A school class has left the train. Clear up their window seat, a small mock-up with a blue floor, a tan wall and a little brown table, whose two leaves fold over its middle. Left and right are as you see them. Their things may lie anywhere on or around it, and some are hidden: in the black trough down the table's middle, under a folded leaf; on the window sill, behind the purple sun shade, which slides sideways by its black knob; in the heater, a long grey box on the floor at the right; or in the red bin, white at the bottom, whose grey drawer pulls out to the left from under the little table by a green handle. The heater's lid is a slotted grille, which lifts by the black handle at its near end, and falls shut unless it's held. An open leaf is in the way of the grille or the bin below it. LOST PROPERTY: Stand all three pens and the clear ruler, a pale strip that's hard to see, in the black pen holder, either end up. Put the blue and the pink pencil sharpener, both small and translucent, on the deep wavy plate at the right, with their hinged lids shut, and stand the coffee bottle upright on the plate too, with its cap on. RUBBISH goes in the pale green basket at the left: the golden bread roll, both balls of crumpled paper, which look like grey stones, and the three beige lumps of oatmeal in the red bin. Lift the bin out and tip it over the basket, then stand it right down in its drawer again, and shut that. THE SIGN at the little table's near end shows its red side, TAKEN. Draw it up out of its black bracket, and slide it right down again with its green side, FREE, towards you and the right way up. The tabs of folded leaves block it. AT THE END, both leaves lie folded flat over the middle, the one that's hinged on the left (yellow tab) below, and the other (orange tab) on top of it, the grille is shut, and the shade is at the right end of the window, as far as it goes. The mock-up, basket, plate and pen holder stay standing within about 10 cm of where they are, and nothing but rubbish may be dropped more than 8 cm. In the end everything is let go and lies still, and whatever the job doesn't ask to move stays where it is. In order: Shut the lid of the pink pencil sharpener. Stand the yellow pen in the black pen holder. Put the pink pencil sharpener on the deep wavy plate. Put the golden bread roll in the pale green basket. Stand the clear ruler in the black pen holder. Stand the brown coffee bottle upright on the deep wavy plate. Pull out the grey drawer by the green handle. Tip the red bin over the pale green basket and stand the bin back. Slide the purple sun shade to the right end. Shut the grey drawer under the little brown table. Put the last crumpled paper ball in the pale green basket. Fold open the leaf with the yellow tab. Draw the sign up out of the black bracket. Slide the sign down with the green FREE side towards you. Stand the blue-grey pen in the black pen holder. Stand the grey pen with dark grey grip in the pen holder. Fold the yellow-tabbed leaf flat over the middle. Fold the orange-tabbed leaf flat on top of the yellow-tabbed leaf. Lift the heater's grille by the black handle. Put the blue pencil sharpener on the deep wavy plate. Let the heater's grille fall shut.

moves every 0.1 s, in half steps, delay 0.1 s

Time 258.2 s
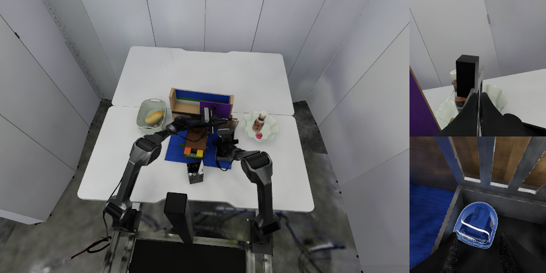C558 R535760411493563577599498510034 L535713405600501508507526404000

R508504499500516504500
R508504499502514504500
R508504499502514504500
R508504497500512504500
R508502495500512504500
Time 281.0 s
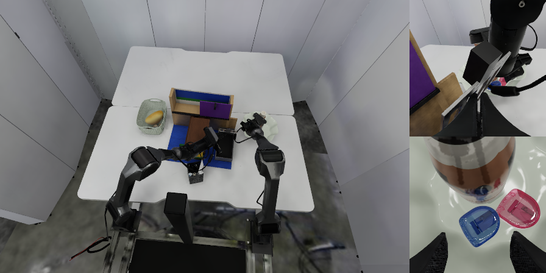C558 R576755417523588541573512433053 L534724393580517558553525419000

R498436482 L502508482493478507500
R498438482 L502508482493478507500
R501454486 L502508484494476505500
R501468488 L502508484496476504500
R499480492 L505506485496476504500
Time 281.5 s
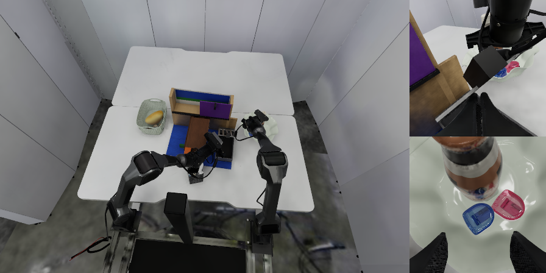C558 R576746414523588541573512433053 L534727390568525568564524427000

R500486496 L505506487496476502500
R500488496 L507504489498476500500
R502488498 L507506489498476500500
R502488498 L507506491498474500500
R502488498 L507508491498472502500
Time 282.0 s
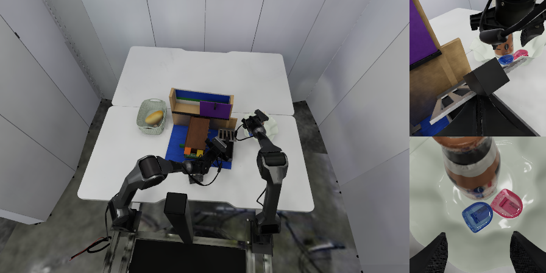C558 R576745414523588541573512433053 L534731386555531577574523437000

R502490498 L505510489498472502500
R502494498 L505514487498470502500
L507520485500470500500
L506522481500470500500
L503536472502476500500
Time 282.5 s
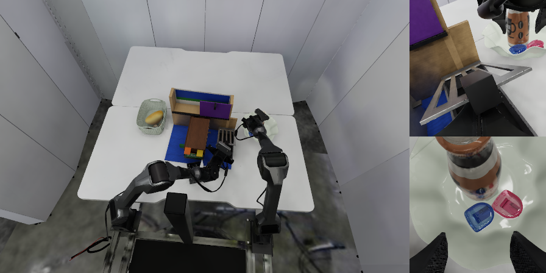C558 R576743414523588542573513433053 L535736384538535585585523452000

L500546462502482500500
L500556456502490500500
L502562454502494498500
L500560460
L497558466
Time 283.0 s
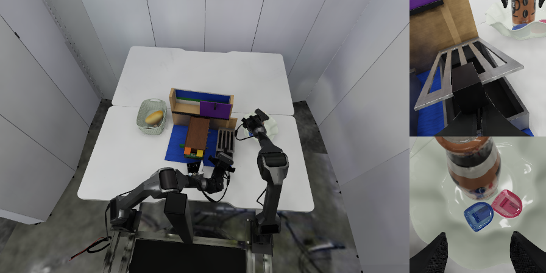C558 R576744414523588541573513433053 L535747376529536589589524461000

L498550478
L501540486
L503532490506502497500
L503528492506502497500
L505520493506502497500
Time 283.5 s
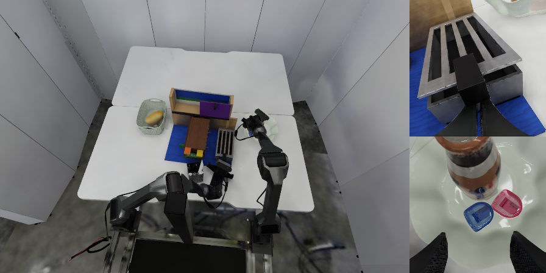C558 R576744414523588541573513433053 L534758372528537589589524462000

L506512495
L506502495
L506494497506502497500
L508492497
L508492497
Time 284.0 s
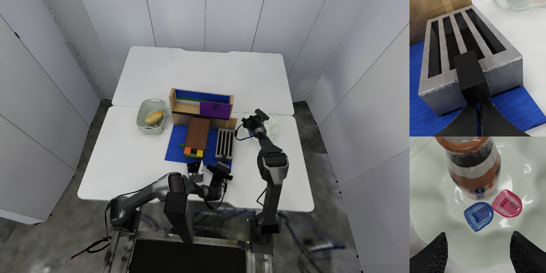C558 R576744414523588541573513433053 L533761372528536589589524462000

L506494497
L506494497
L506494497
L504496498
L504496498
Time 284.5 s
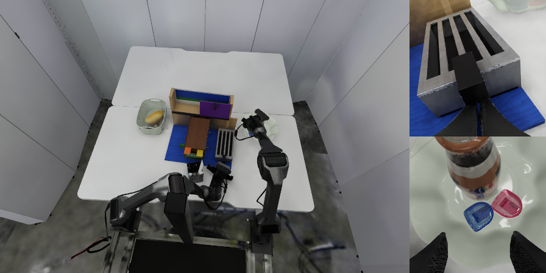C558 R576744414523588541573513433053 L534761372529535589589524462000

hold
hold
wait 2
R501492492506488499500 L501494488500500500490
R505482485510478501500 L499490474
R504470476520460500509 L502478458
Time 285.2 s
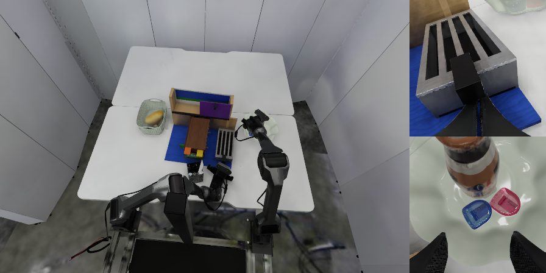C558 R576743412522588542575512435053 L534760371530534589589524461000

R505462469530448499509 L499468446
R502468458537444492516 L499448448496500502500
R497474452543444486512 L502434454494502505500
R497486444548452477513 L503412466494504505500
R500492440549458469508 L503398474494508505500
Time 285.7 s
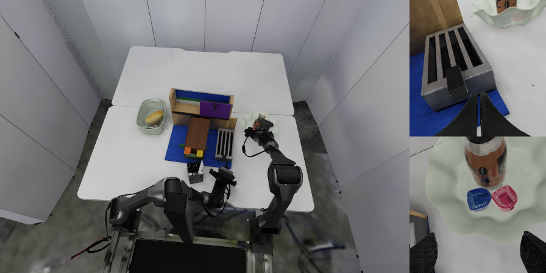C558 R576739401505579562593519468074 L537750361531533589589523460000

R504494439549470465500 L490386483492514503514
R505492443547474463500 L481378490490518503508
R506488461537482468500 L450386499488522497518
R510484477530492477500 L422396508487526493513
R509484493519498486500 L389428517487526487523
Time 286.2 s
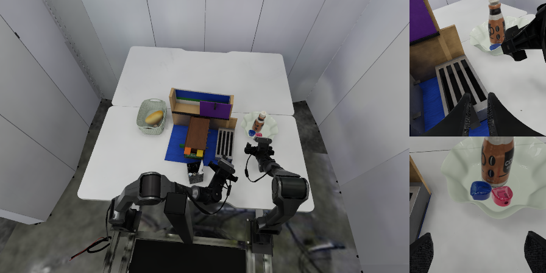C558 R576740388504559581600504492079 L534724358541536584585519450017

R506486501511500493500 L369448521488528483516
R503488506508500497500 L353474518486524481524
R503490506506500499500 L345490513484522479517
R503492506 L342500503482518482526
R501492506 L341506495480516484518
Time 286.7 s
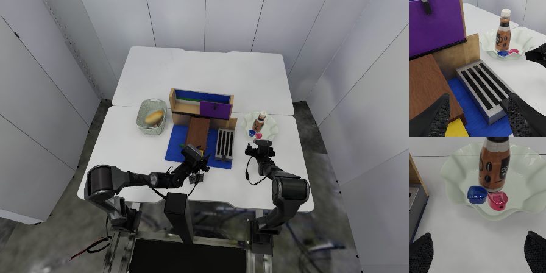C558 R577739387506555583600500493079 L505712364557535574578504438055

R500494504 L340508485475506490520
R502498502 L337510478472498497512
R500500502 L331512472468484505506
L324516471465474511500
L320520467466460519500
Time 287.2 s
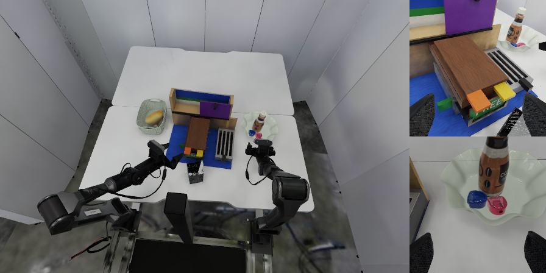C558 R577738387506553585600500493079 L471709362559540570579488440079

L316524464464450526500
L319524461469442531500
L326514463475440535500
L369508471480452526500
L405504477486464517500
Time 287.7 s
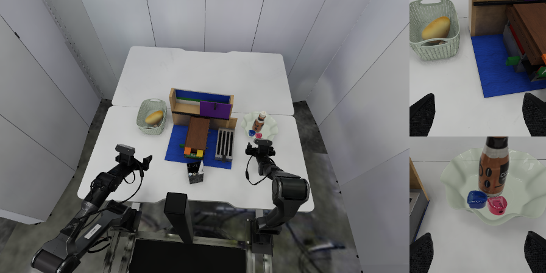C558 R577738387506553585600500493079 L435710356525560576596495472079

L450504485491482509500
L477502490496492504500
L493502495
L497502494
L500504496
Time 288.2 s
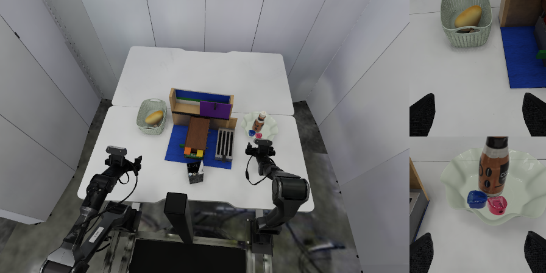C558 R577738387506553585600500493079 L427710355513563576599501483079

L499504494
L500504496
L500504496
hold
hold
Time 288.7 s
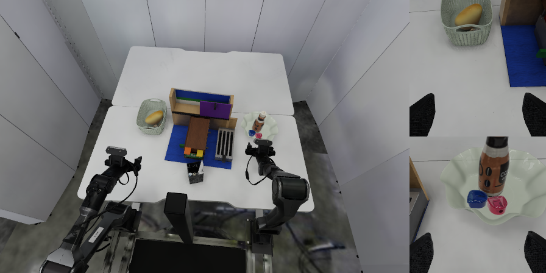C558 R577738387506553584600500493079 L426710354513564576599500483079

hold
hold
hold
hold
hold
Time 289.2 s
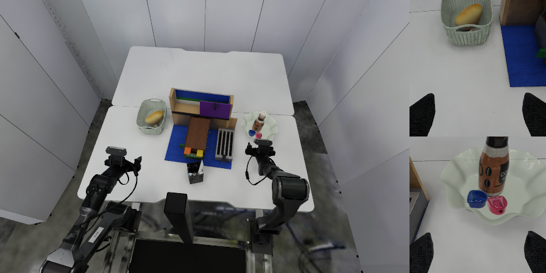C558 R577738387506553584600500493079 L426710354513564576599500483079

hold
hold
hold
hold
hold
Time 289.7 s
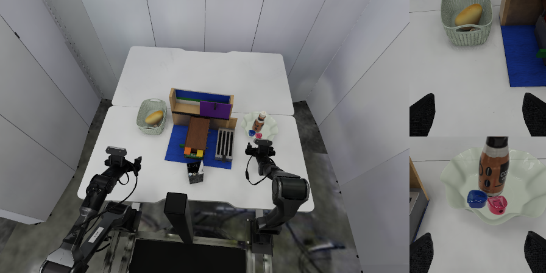C558 R577738387506553584600500493079 L426710354513564576599500483079

hold
hold
hold
hold
hold
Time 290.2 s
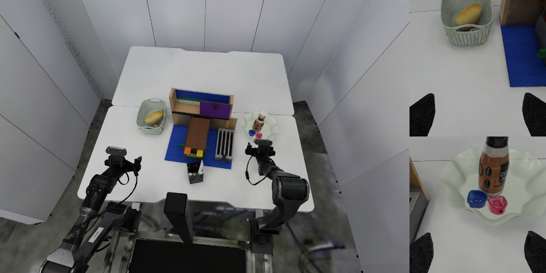C558 R577738387506553584600500493079 L426710354513564576599500483079

done
